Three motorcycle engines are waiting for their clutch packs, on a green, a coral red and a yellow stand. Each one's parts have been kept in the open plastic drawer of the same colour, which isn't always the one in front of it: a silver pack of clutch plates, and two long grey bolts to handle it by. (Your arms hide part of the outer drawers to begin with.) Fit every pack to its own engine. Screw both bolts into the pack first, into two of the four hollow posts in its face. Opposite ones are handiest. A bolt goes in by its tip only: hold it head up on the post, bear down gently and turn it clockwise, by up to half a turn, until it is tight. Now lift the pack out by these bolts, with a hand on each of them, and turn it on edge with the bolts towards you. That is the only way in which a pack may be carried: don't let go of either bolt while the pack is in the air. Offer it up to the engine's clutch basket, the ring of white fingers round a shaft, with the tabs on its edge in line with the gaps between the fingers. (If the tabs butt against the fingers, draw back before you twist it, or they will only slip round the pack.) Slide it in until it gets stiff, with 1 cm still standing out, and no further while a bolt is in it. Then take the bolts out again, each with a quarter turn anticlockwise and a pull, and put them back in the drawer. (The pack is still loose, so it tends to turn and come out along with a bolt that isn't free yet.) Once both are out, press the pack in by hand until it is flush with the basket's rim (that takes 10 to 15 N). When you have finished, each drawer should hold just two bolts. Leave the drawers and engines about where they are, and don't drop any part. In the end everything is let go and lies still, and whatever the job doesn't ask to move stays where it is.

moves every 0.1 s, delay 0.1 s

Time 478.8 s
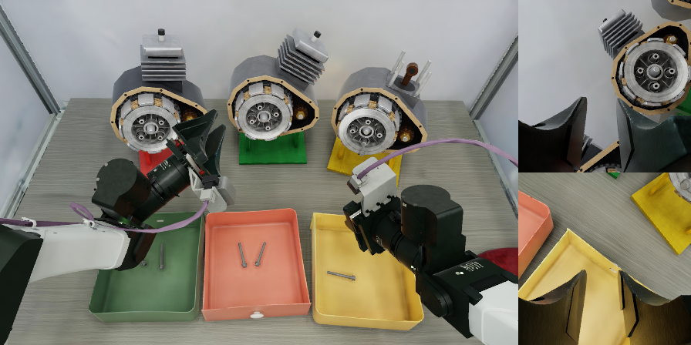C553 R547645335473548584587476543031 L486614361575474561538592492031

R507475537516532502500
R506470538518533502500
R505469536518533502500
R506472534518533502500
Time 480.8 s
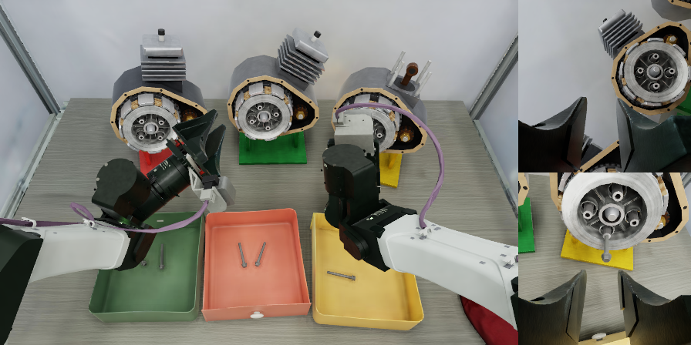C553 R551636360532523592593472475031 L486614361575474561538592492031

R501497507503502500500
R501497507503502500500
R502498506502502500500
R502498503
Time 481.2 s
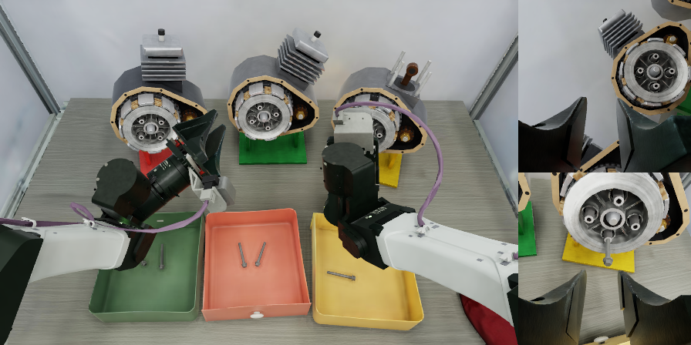C553 R551636361532522592593473474031 L486614361575474561538592492031

R502497502
R502498500
hold
hold
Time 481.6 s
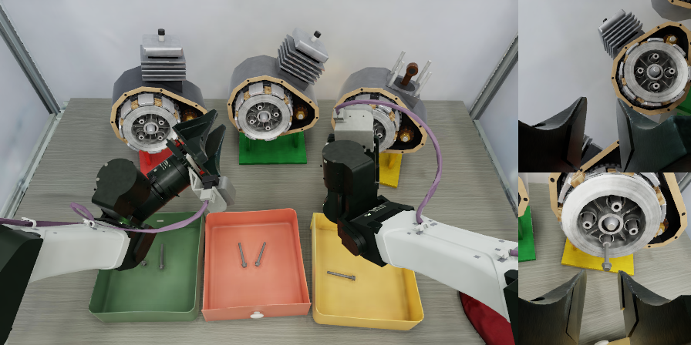C553 R551635362533521592592473473031 L486614361575474561538592492031

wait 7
R502503503
R503505506500499499500
R503505506
R501505507
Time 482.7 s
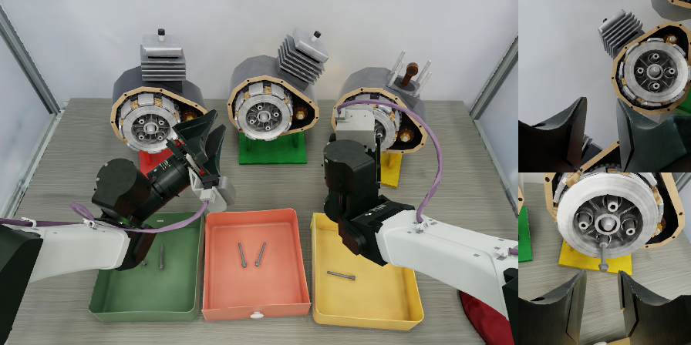C553 R553636363535521591591472471031 L486614361575474561538592492031

R499503507502498500500
R498502508502497501500
R499503509502497501500
R499504509502497501500
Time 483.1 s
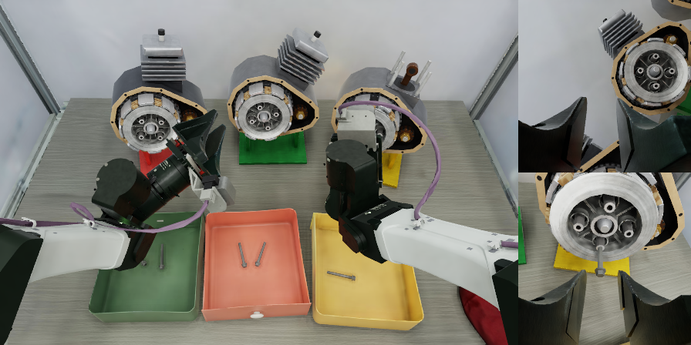C553 R554637364536520591591471471031 L486614361575474561538592492031

R498504509502497501500
R496503506501497501500
R495501504501497501500
R495499503501497501500
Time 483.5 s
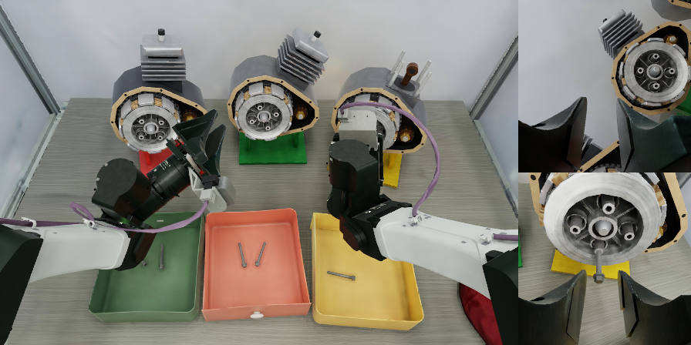C553 R555638366536519591591471470031 L486614361575474561538592492031

R495498503501497501500
R495499503501497501500
R495499503501497501500
R495499502501497501500
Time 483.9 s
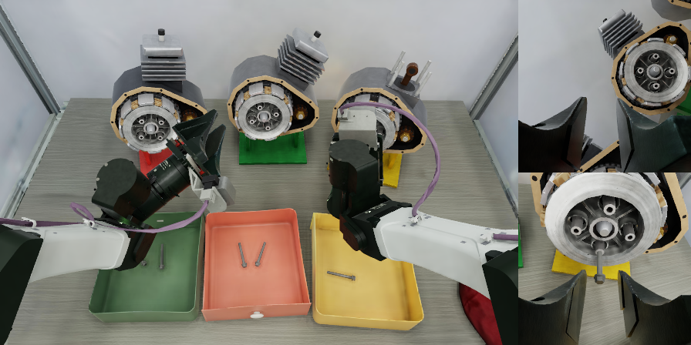C553 R555638366535519592591471471031 L486614361575474561538592492031

R497500502
R498501501
hold
hold
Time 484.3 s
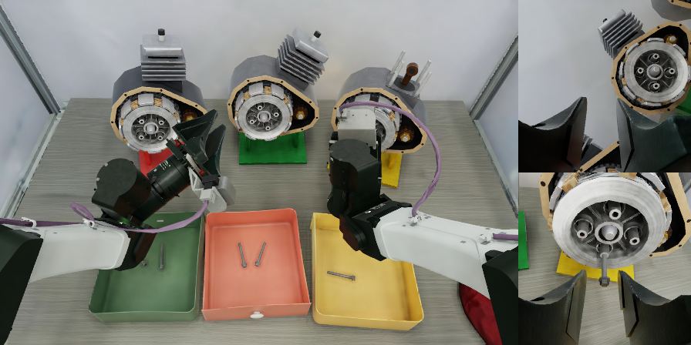C553 R554637367533518593592473473031 L486614361575474561538592492031

hold
hold
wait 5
R501501499499500500468
R501501499499500500468
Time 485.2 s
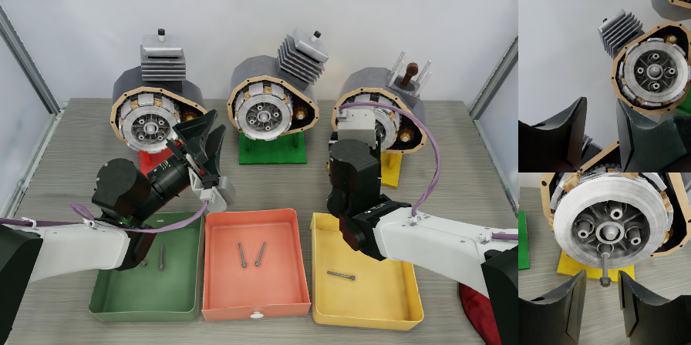C553 R553637367533518593592473473021 L486614361575474561538592492031

R501501499499500500480
R501501499499500500492
R501501499499500500492
R501501499499500500492
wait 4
R499501498497498492492
R497500496495497485492
R497501496492495478492
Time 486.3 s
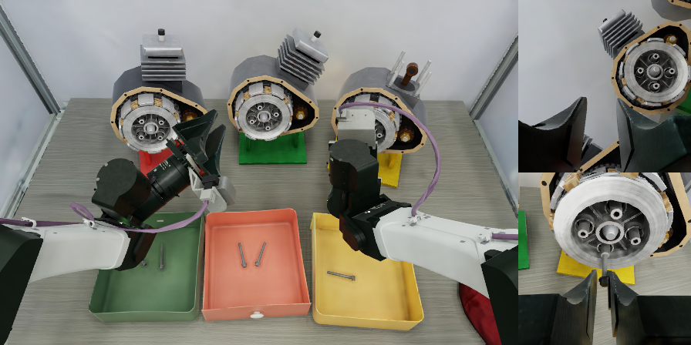C553 R554637367533519593592470474009 L486614361575474561538592492031

R496501496491495474492
R497501497491495472492
R496501498491495470492
R495501498491495470492
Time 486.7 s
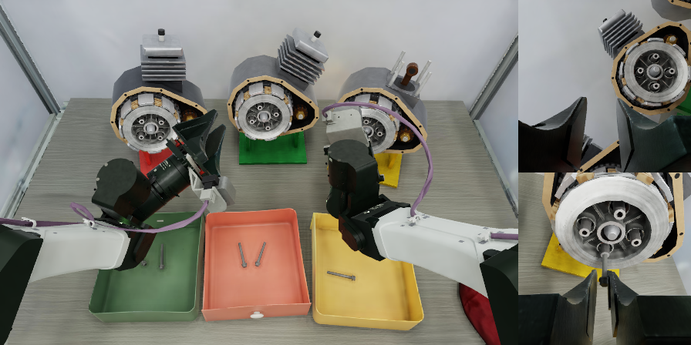C553 R555637366532519593584449482009 L486614361575474561538592492031

R495501498491495470492
R495501498491496470492
R495501498491496470492
R495501498491496470492
